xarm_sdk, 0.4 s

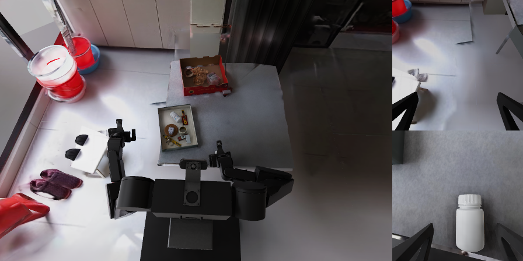R 314 -132 36, 49 11 -86, 22 -98 -1, 75. L 432 408 100, 78 3 -62, 2 -100 -3, 99. Camera -160 -11 1255, 47 1 -88, 4 -100 1
right.set_servo_cartesian([314.5, -131.6, 35.9, -179.6, -30.3, 12.3])
right.set_gripper_position(640)
left.set_servo_cartesian([432.2, 407.7, 99.5, -177.6, -51.5, -0.9])
left.set_gripper_position(841)

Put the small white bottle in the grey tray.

right.set_servo_cartesian([317.4, -132.3, 18.7, -179.9, -30.0, 11.5])
left.set_servo_cartesian([432.1, 407.6, 99.5, -177.6, -51.5, -0.9])
